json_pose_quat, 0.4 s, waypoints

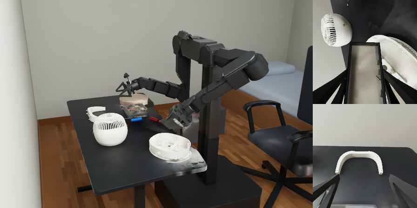R 438 -240 141, 94 -3 -34, -2 -100 3, 99. L 307 350 148, 59 -40 -70, -68 22 -70, 65. Camera 908 1746 802, -32 -88 -34, -94 35 0
{"right": {"position": [0.438, -0.240, 0.141], "rotation": [0.018, 0.819, 0.001, 0.573], "gripper": 0.099}, "left": {"position": [0.307, 0.350, 0.148], "rotation": [0.147, -0.511, 0.766, -0.361], "gripper": 0.065}}

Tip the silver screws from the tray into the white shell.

{"right": {"position": [0.437, -0.238, 0.140], "rotation": [0.018, 0.820, 0.001, 0.573]}, "left": {"position": [0.285, 0.411, 0.150], "rotation": [0.212, -0.413, 0.824, -0.324], "gripper": 0.054}}
